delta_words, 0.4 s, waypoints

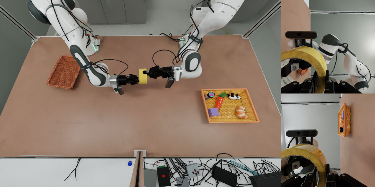R -1 718 359, 100 0 2, 0 100 0, 19. L 21 630 364, -100 0 -2, 0 -100 0, 18. Camera 938, -1 94 33, 100 1 0

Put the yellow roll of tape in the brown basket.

R left 14 away 1 tipleft 1 close 19 L right 10 up 1 away 1 tipaway 0 open 25
